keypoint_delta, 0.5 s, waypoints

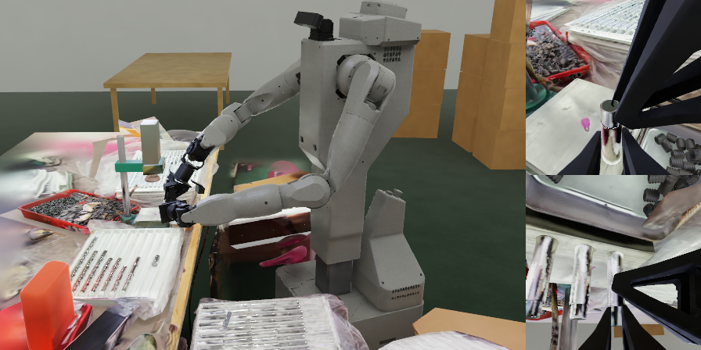R -349 748 1791, -53 81 -25, 40 -2 -92, 8. L -356 780 1776, -48 25 84, 87 -2 49, 16. Camera 840, 0 34 94, 100 0 0

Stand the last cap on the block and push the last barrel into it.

R498502500495500514507499487 L500500500497500498505500503
